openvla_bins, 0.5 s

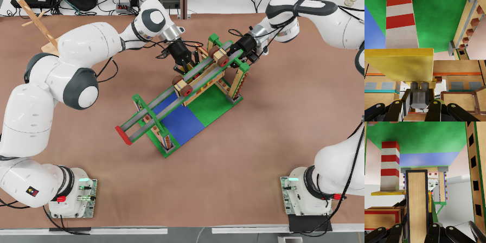R 177 -252 981, -76 65 3, 62 73 -28, 32. L 60 -210 991, 58 76 29, 78 -62 6, 30. Camera 1036, -1 -35 -94

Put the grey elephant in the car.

128 128 128 128 128 128 1 132 133 126 128 128 128 0
